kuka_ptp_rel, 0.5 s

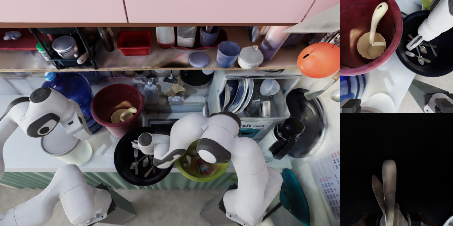R joints -7 35 14 -121 -38 156 152, 292 112 39, 15 2 -99, -29 -96 -6, 29. L joints 0 -79 40 -153 36 92 65, 288 377 406, 10 -18 -98, -86 -50 0, 78. Camera -135 -12 1233, 51 0 -86, 0 -100 0

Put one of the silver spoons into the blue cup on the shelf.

R: PTP_REL {A1 2.01, A2 -0.21, A3 -1.97, A4 -0.21, A5 2.25, A6 0.78, A7 -1.42}
R: GRIP(30.1)
L: GRIP(78.0)
